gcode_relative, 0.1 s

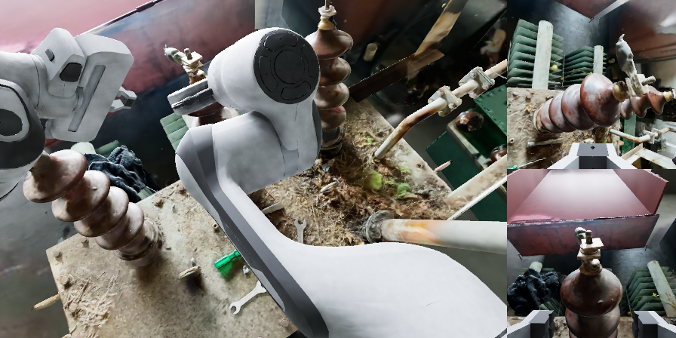R 576 -32 540, 61 31 -73, 43 -90 -3, 56. L 566 143 530, 37 -56 -74, 34 -66 67, 0. Camera 211 -71 953, 41 -2 -91, -10 -100 -2

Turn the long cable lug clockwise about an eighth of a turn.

T1 G91 G1 X7.4 Y5.6 Z1.8 A0.2 B-0.8 C0.6 S56.1
T2 G91 G1 X8.8 Y0.1 Z0.4 A-0.9 B-0.3 C0.6 S0.0
